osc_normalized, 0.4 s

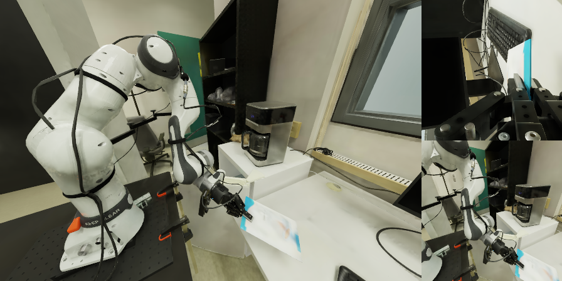R 434 -178 191, 43 -86 -25, -12 23 -97, 6. Camera 224 -382 642, 34 84 -42, 91 -40 -7

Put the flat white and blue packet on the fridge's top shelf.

[0.076, 0.512, 0.312, -0.026, 0.065, 0.117, 1.00]
